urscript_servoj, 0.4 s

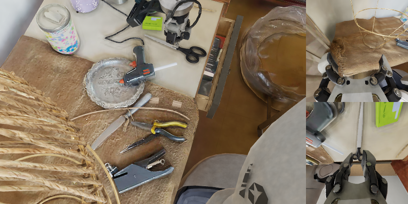R joints -134 22 101 -108 24 28 55, 309 -401 44, -6 0 -100, -8 -100 1, 25. L joints 155 -84 -121 -130 68 -35 4, 252 341 150, 93 -26 -26, -26 -97 1, 126. Camera 216 64 766, 13 -35 -93, -95 -32 -1
servoj([-2.3332, 0.3847, 1.7704, -1.8775, 0.4220, 0.4814, 0.9587]) # right
rq_move(205) # right
servoj([2.6992, -1.4663, -2.1067, -2.2728, 1.1873, -0.6079, 0.0739]) # left
rq_move(0) # left

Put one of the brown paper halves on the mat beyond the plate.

servoj([-2.2412, 0.3864, 1.7772, -2.0686, 0.4361, 0.6160, 0.9576]) # right
rq_move(203) # right
